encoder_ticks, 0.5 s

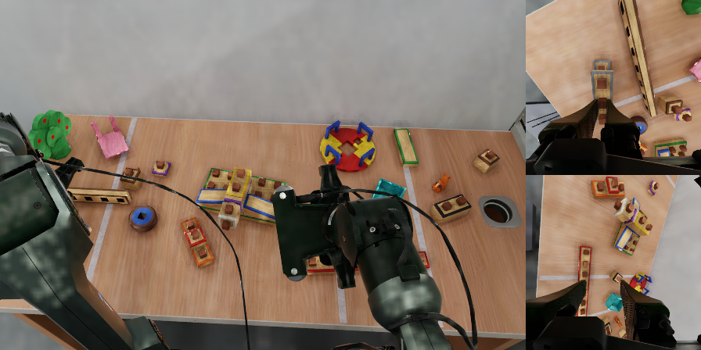R joints 10 51 -35 0 50 -92, 203 -107 143, 46 10 -88, 86 20 47, 52. L joints 38 97 -62 0 60 -29, 229 343 69, 0 -1 -100, 93 -36 0, 13. Camera -112 -31 712, 58 3 -81, 6 -100 0
2166,2628,1650,2048,2622,1005,52,2483,3156,1346,2042,2734,1716,13

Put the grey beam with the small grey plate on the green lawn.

2166,2628,1650,2048,2622,1005,53,2486,3153,1348,2042,2743,1714,0
